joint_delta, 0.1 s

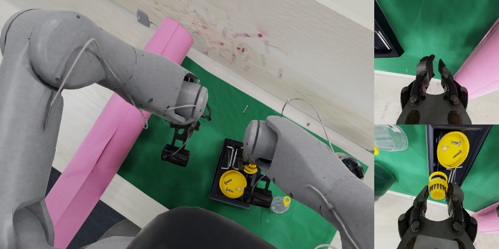R joints 22 -94 -51 -78 -118 -31 -38, 405 -17 96, 0 -3 -100, -36 93 -3, 44. L joints -29 -71 64 -97 90 -30 12, 381 199 90, 0 0 -100, -29 96 0, 8. Camera 175 44 1019, 23 15 -96, 56 -83 0

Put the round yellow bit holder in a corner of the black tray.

R460467506586498484473456 L500500500500500500500499
